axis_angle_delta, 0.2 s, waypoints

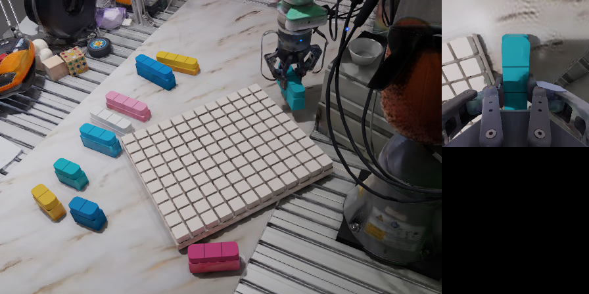R 319 -240 77, -1 0 -100, -76 -65 1, 31. Camera 75 552 758, 33 -58 -75, -89 -45 -5

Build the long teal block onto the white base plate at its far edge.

position: 0.2 -0.2 1.7; rotation: -0.54 -0.84 0.00 0.5; gripper: 0.0
